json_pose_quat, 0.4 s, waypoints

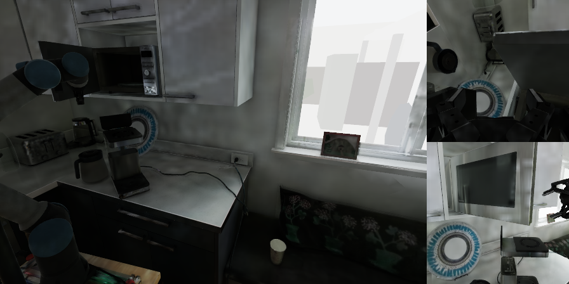R 356 213 762, 48 78 -40, 21 34 92, 85. Camera -304 -721 868, 87 35 -35, 37 -93 -1
{"arm": {"position": [0.356, 0.213, 0.762], "rotation": [0.148, 0.230, 0.805, 0.527], "gripper": 0.085}}

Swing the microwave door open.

{"done": true}
